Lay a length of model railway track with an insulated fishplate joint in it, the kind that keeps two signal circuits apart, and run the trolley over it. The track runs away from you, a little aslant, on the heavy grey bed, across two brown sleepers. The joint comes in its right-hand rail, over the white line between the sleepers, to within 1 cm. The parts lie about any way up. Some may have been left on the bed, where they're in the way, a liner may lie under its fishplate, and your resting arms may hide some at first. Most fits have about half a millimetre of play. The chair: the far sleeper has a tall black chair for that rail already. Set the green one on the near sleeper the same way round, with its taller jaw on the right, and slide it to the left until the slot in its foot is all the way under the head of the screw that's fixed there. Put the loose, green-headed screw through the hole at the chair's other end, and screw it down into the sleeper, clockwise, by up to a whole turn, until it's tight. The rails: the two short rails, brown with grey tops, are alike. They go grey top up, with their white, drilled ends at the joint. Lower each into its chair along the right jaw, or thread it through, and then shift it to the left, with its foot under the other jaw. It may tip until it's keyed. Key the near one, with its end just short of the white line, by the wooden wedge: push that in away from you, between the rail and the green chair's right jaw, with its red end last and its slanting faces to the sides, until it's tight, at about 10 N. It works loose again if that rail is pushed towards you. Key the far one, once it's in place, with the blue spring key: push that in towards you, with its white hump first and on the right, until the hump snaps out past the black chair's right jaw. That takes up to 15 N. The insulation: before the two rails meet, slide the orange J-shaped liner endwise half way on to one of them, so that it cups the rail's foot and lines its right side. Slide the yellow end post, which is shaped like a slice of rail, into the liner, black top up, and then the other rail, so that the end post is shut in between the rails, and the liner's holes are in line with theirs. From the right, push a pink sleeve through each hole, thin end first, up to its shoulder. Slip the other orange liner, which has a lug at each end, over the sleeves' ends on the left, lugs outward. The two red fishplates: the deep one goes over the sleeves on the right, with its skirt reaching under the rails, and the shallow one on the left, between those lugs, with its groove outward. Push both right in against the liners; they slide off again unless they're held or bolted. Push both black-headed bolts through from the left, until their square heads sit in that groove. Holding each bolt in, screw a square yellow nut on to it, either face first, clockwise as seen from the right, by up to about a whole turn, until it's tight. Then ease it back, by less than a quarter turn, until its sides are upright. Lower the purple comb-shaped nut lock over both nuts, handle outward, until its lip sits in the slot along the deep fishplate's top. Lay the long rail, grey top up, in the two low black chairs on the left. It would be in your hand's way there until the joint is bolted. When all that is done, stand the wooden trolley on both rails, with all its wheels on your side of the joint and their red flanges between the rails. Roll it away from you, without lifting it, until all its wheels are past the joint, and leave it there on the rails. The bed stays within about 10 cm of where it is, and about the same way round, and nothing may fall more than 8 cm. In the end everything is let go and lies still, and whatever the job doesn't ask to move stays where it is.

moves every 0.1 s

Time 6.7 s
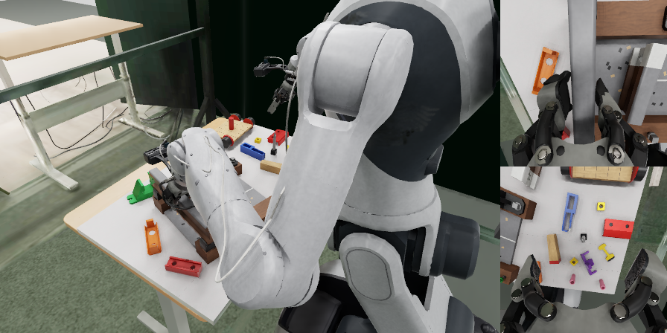C536 R523626508459589519543500590121e623593500 L453649414466586538575500566031e508594319

L500499500500500500470
L500499500500500500470
L500499500500500500470
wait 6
L494487501
L489475502
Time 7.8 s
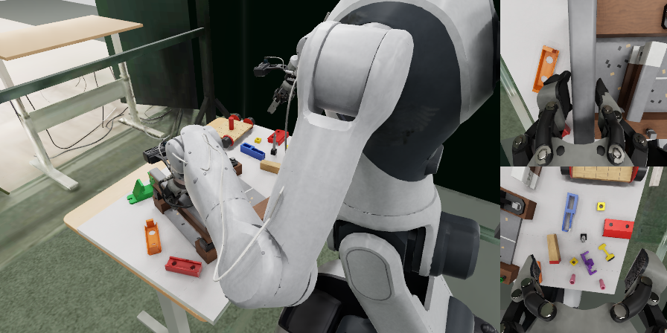C536 R523626508459589519543500590121e623593500 L452647414468587537575500566031e506594320

L474479506
L464491508
L461498506
L474497505501500500490
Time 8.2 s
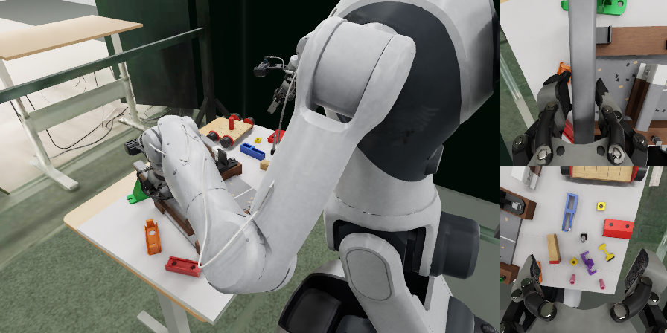C536 R523626508459589519543500590121e623593500 L440644416467587537575500566031e500593325

L474498505
L467501507
L461502507
L475501506
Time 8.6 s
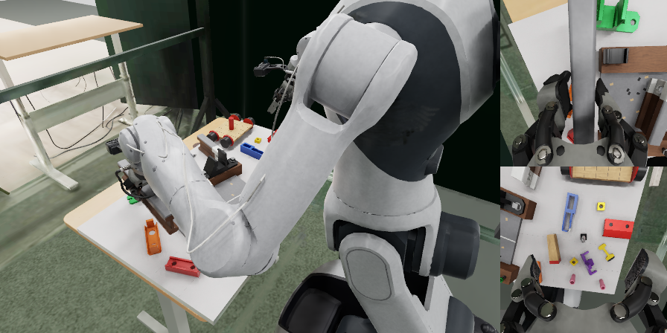C536 R523626508459589519543500590121e623593500 L428644418467587538575500566031e495593331

L477504506500501501490
L471508507
L464509507
L476505505
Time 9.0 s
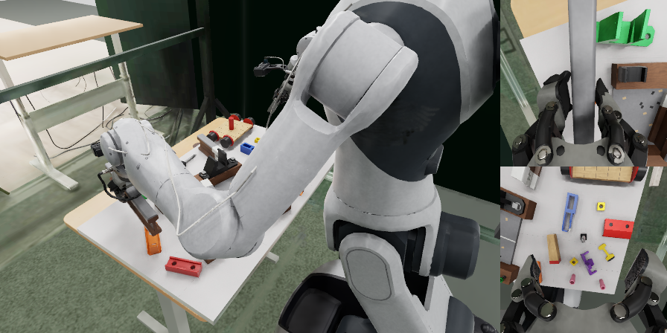C536 R523626508459589519543500590121e623593500 L417648420467587538576500565031e490591338

L478508506
L473514507
L470515506
L478509505
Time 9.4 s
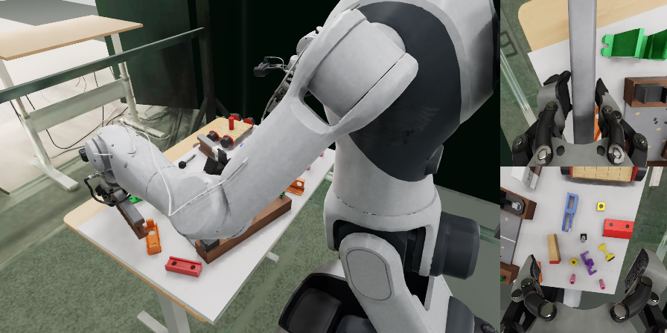C536 R523626508459589519543500590121e623593500 L407653422467587538576500565031e486589346

L482507505
L483507505
L485507504
L487505504
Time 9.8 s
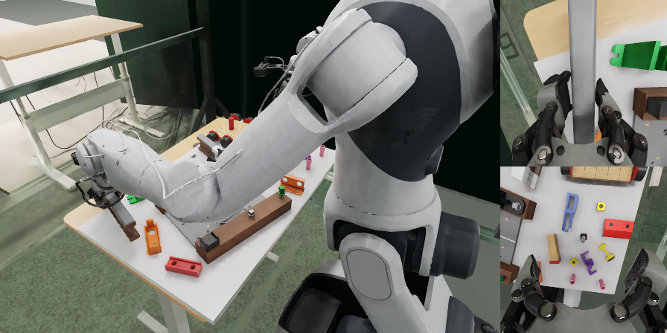C536 R523626508459589519543500590121e623593500 L401657423467587538576500565031e483587352

L489504504
L491503503
L493502503
L493502503501501500490
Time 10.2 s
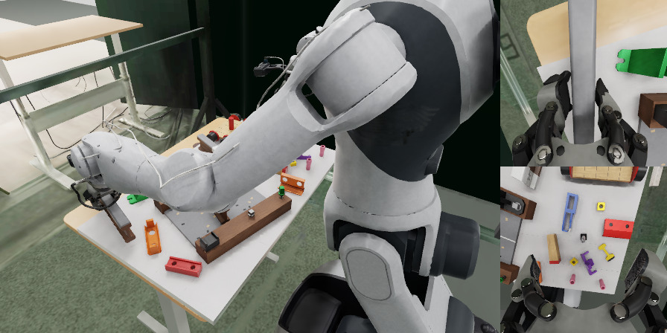C536 R523626508459589519543500590121e623593500 L398658423468587538576500565031e481585356

L493502504
L493502503
L496501503
L498499502
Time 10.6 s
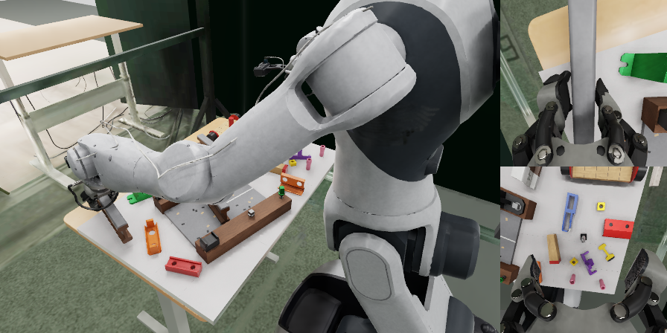C536 R523626508459589519543500590121e623593500 L396659424468587538576500565031e480584359

L499499502
L499499502
L500499502
L500499502
L500499502
L500499502
L500499502
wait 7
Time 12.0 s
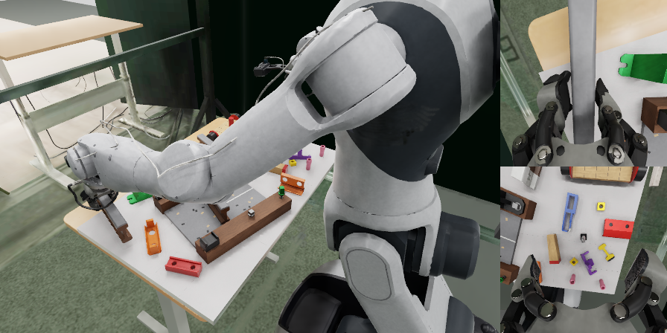C536 R523626508459589519543500590121e623593500 L396659424468586539576500565031e480583359

hold
L500504501499500500490
L501508501
L502510501499500499490
L501509499498500498490
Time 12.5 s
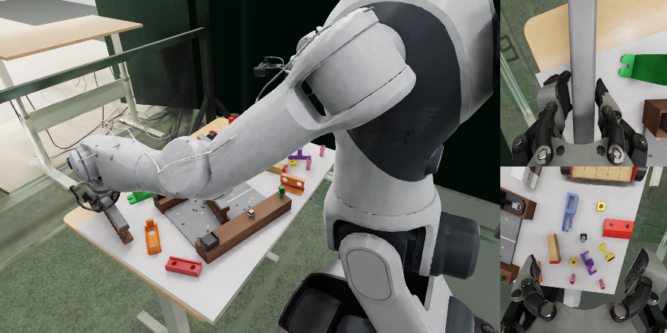C536 R523626508459589519543500590121e623593500 L396662425468587538577500564031e479583361

L500507500
L500506500
L501508498
L501506498
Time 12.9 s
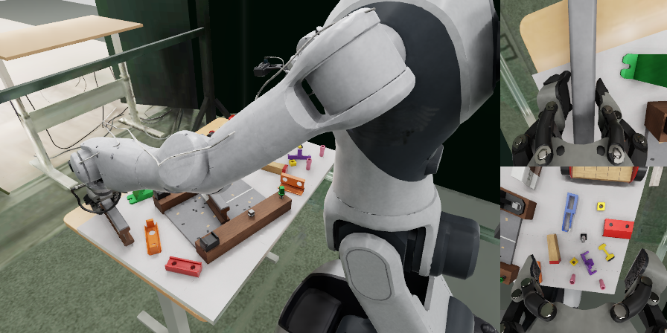C536 R523626508459589519543500590121e623593500 L396664425469588537577500564031e479582364

L500503499
hold
L500501499500500500514
L500501498500500500510
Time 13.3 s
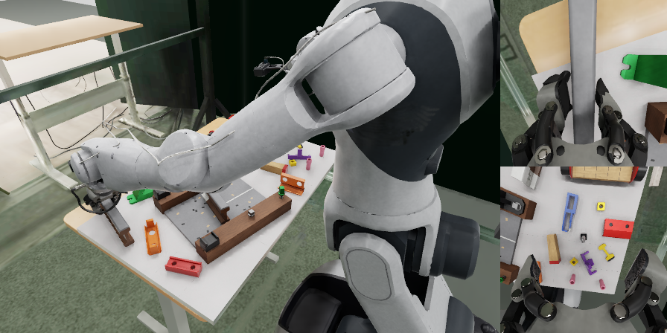C536 R523626508459589519543500590121e623593500 L396664426469587537577500564035e479582364

L501501498500500500508
L501503496
L502505496
L502505495
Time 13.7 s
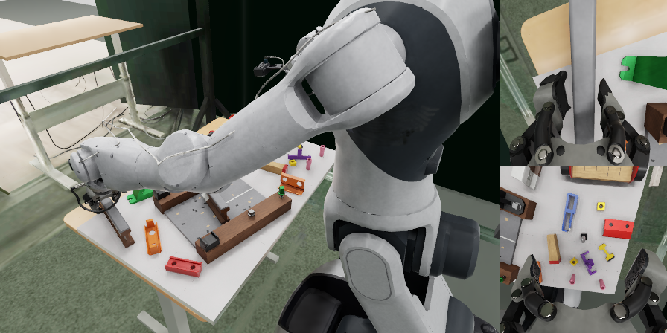C536 R523626508459589519543500590121e623593500 L395664426468587538577500564039e479582364

L502504496
L502504496
L502504496
L502505496
L501503497
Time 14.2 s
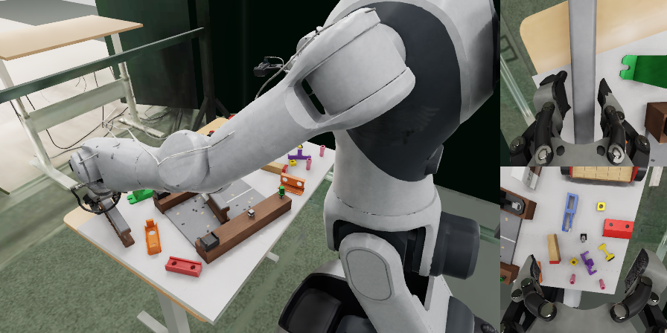C536 R523626508459589519543500590121e623593501 L396664426469587538577500564039e479582364

L501502498
L501502498
L501502498
L500502498
L500501498
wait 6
R487495496500500501460 L502497498
R473490492500500502460 L503493496
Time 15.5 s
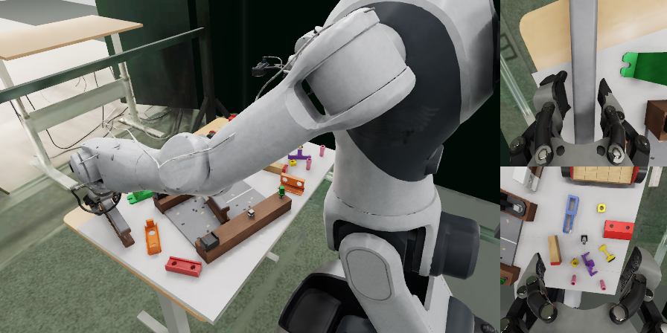C536 R520625507459589520543500590100e620593502 L396664424469587537577500564039e479583362

R465486488500500503460e467490521 L503490496
R476489492500500502460e478487519 L502493498
R477489495501499502460 L505489496
R471488493501500503468 L510483493
